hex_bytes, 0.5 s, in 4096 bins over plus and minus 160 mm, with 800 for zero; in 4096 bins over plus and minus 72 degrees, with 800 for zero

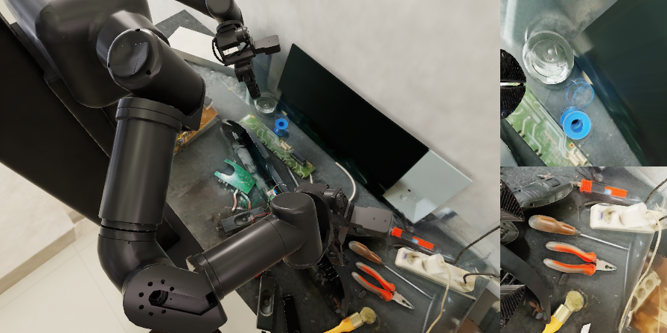R 247 775 174, 46 87 -19, -39 0 -92, 69. L 22 836 717, 31 95 -6, 9 -9 -99, 3. Camera 957, 0 89 46, 100 0 0

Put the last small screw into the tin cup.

80080080080080080058188B654BD584F814873FFF
